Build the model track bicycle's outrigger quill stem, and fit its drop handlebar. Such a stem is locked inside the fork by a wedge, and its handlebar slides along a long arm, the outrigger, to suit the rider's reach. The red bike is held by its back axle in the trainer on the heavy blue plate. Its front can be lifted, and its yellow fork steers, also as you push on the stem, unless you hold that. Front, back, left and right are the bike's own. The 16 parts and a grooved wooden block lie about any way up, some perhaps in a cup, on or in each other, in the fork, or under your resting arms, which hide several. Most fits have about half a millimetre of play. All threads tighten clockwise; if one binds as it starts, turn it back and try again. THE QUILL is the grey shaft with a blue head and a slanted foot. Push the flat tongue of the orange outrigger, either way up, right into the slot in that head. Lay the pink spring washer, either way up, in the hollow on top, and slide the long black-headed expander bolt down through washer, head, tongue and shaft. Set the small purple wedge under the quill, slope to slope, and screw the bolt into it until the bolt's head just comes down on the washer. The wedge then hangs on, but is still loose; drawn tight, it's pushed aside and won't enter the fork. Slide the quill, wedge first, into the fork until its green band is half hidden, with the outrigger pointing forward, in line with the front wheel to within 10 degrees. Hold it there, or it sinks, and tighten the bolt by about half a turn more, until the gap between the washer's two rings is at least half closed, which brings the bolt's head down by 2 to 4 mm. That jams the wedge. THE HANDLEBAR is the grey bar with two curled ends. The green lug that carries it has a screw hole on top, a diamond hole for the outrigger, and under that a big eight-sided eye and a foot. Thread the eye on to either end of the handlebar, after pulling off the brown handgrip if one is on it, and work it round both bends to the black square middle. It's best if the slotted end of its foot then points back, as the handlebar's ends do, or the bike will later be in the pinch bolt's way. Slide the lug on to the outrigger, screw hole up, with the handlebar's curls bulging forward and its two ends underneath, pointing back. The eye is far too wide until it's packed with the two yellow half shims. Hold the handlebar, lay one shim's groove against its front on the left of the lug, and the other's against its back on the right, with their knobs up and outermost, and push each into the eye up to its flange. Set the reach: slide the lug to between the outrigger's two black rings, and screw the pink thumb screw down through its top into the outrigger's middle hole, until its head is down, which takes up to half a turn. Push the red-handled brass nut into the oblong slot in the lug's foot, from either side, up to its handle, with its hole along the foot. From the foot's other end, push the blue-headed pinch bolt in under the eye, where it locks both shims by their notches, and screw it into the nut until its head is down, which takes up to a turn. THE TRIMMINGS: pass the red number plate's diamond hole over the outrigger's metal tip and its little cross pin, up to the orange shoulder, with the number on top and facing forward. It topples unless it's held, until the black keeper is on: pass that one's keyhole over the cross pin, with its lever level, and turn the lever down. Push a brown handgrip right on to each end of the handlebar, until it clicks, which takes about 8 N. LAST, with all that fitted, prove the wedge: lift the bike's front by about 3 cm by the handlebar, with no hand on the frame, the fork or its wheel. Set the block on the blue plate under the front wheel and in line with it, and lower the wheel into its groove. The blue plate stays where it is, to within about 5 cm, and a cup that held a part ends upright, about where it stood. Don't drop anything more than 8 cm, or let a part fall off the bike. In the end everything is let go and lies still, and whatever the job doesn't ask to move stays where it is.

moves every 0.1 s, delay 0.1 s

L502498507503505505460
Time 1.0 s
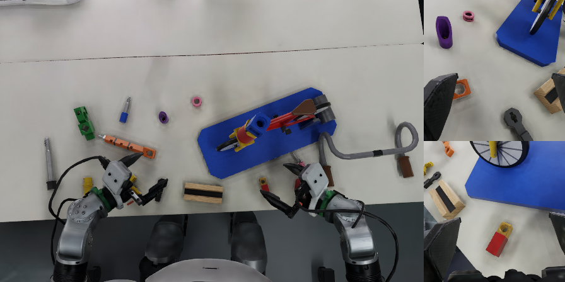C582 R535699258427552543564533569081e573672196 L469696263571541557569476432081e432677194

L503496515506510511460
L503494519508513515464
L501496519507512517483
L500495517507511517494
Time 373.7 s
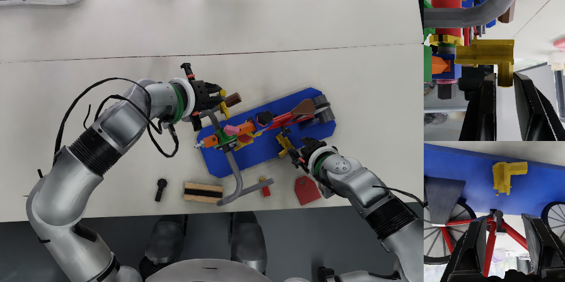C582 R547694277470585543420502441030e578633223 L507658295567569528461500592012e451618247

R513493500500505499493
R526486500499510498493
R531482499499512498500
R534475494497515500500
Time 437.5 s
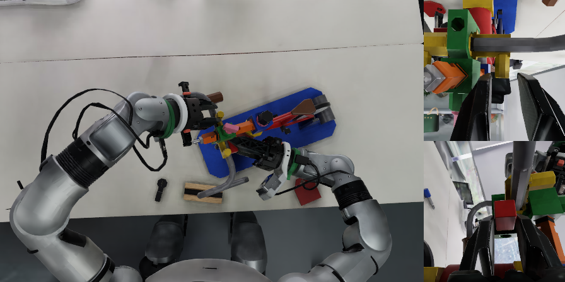C582 R509670275405480525522403509016e572663230 L504658285569570519472502596020e446618243

L479480492
L485486494
L493496496
L498501498
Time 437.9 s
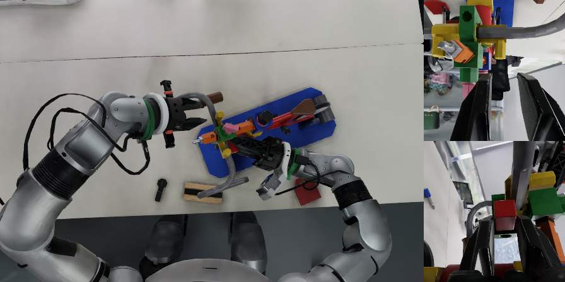C582 R509670275405481525522403509016e572663230 L498652284569570519472501596020e442616239

hold
L496496506498497493516
L494491514496494486516
L490488520495491481509
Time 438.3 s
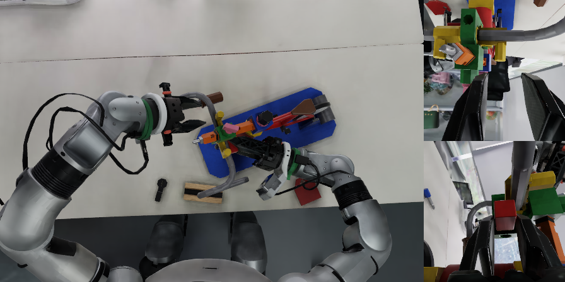C582 R509670275405481525522403509016e572663230 L497652285570569519470504595030e442616239

L489485522496491479500
L485486521497491478500
L483488521497491478500
L480491519498491478500
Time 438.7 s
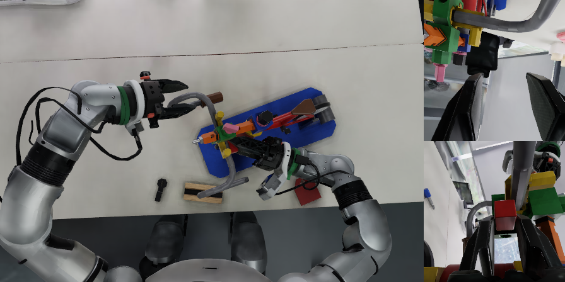C582 R509670275405481525522403509016e572663230 L491651292581553524461519590036e438622240

L478493518498491479500
L476496516499490478500
L476499515499490478500
L475502512499490478500
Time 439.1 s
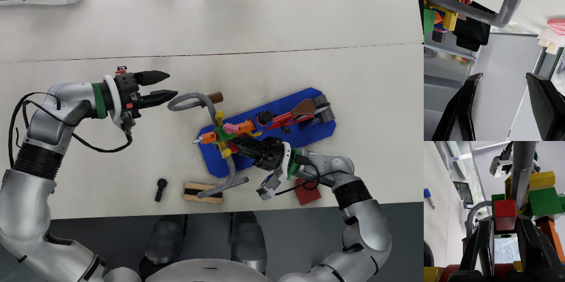C582 R509670275405481525522403509016e572663230 L483653298588534533456533584036e435628240

L476504510500491478500
L477506507501490478500
L478506505501490478500
L480505503501489478500
